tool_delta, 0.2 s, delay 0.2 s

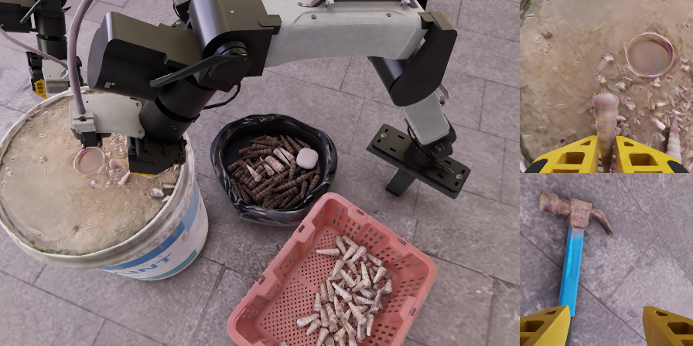R -484 658 550, -22 86 -46, -82 -42 -38, 47. L -178 436 244, -59 80 -13, -23 -1 97, 9. Camera 845, -1 89 45, 100 1 0

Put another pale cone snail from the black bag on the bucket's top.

R500500500500500500501 L486491522504495497494
